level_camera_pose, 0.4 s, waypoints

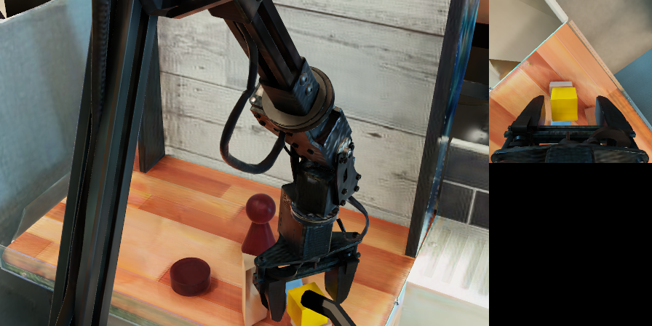R 53 464 460, -5 100 -2, -92 -5 -40, 55. Camera 513, 0 57 82, 100 0 0
R513616365495600498408495460055

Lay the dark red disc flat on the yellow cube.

R509600371499600502408500460056
